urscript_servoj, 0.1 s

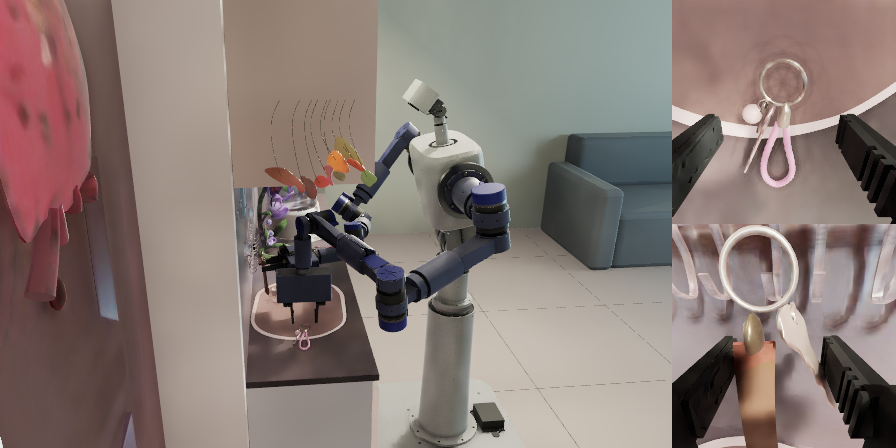R joints -36 114 19 -66 -50 66 79, 585 164 157, 98 20 -3, 20 -98 -1, 41. L joints -1 56 -8 -99 -83 92 26, 476 306 52, 0 -4 -100, -100 1 0, 58. Camera 534 1778 871, -9 -93 -34, -100 10 0
servoj([-0.6307, 1.9881, 0.3262, -1.1461, -0.8650, 1.1436, 1.3711]) # right
rq_move(127) # right
servoj([-0.0154, 0.9861, -0.1480, -1.7310, -1.4471, 1.6034, 0.4588]) # left
rq_move(74) # left

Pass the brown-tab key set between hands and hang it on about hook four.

servoj([-0.6290, 1.9908, 0.3307, -1.1306, -0.8698, 1.1334, 1.3870]) # right
rq_move(255) # right
rq_move(73) # left
